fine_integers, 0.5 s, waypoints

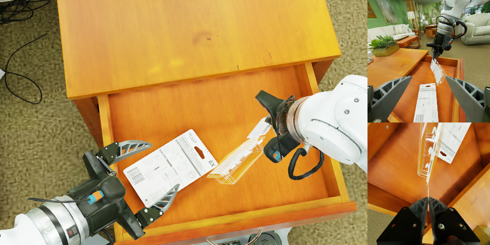R 378 -185 33, 34 9 -93, 69 65 32, 1. L 302 51 135, 39 -83 -40, -92 -37 -12, 73. Camera 93 52 948, 32 -7 -94, -21 -98 0
37776,-18478,3329,11700,25893,3348,98,30179,5135,13490,18275,-13405,13017,7349

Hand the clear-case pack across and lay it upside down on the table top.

38707,-19356,14052,15399,27638,4937,0,29480,-2720,15402,15139,-12357,15678,7330
